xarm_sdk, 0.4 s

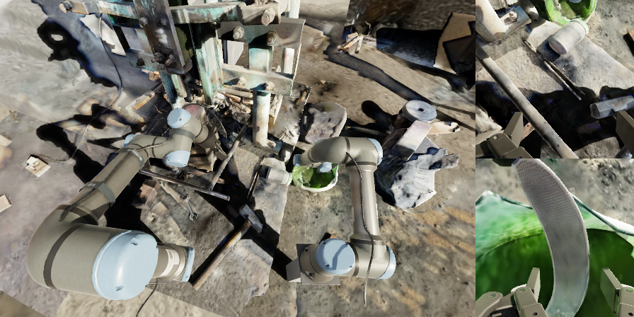R 660 -653 174, -1 -43 -90, -100 -4 3, 60. L 440 58 710, 18 -44 -88, -90 -44 3, 88. Camera -125 -23 1502, 55 1 -84, 1 -100 -1
right.set_servo_cartesian([660.0, -653.3, 173.9, 177.9, -25.6, -86.9])
right.set_gripper_position(584)
left.set_servo_cartesian([440.5, 58.0, 709.6, 177.8, -28.5, -62.8])
left.set_gripper_position(849)

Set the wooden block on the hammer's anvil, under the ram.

right.set_servo_cartesian([700.9, -617.5, 259.9, 183.0, -28.9, -91.9])
right.set_gripper_position(581)
left.set_servo_cartesian([440.4, 58.0, 709.5, 177.8, -28.5, -62.8])
left.set_gripper_position(845)
